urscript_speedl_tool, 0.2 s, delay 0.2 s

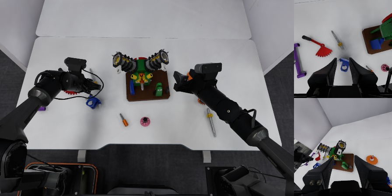R 141 593 342, -42 44 79, 90 32 30, 60. L -239 715 355, 9 92 38, 98 -3 -17, 35. Camera 849, 1 92 39, 100 -2 0

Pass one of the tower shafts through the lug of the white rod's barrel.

speedl(in_tool([-0.031, 0.017, -0.044, 0.17, -0.03, -0.43]), a=5) # right
rq_move(103) # right
speedl(in_tool([-0.006, 0.030, 0.084, 0.31, -0.11, -0.25]), a=5) # left
rq_move(167) # left
